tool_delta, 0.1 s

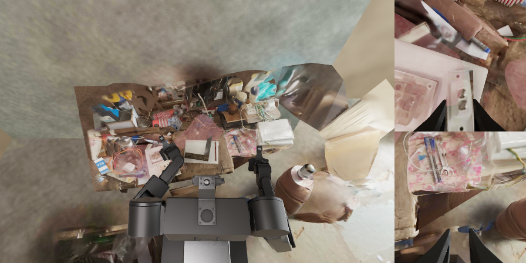R 303 1145 578, 0 75 66, 100 1 -2, 19. L -210 1193 679, -35 76 54, 82 -3 57, 26. Camera 1275, -1 83 56, 100 2 0

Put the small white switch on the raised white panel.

R500500500500500500501 L496497503501499500474
